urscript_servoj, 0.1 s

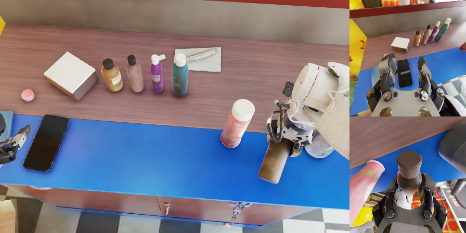R joints 34 -68 -61 -61 65 30 62, 521 -278 67, -3 2 -100, -32 -95 -1, 56. L joints 109 -40 -115 -126 31 -2 -28, 460 347 201, 93 -27 -25, -27 -96 1, 56. Camera 222 -26 781, 44 4 -90, 8 -100 0
servoj([0.5873, -1.1907, -1.0687, -1.0712, 1.1406, 0.5303, 1.0779]) # right
rq_move(137) # right
servoj([1.9063, -0.6952, -2.0091, -2.2052, 0.5422, -0.0324, -0.4835]) # left
rq_move(137) # left

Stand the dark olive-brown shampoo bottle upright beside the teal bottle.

servoj([0.7039, -1.1208, -1.0421, -1.2453, 1.1141, 0.5708, 0.8047]) # right
rq_move(222) # right
rq_move(135) # left
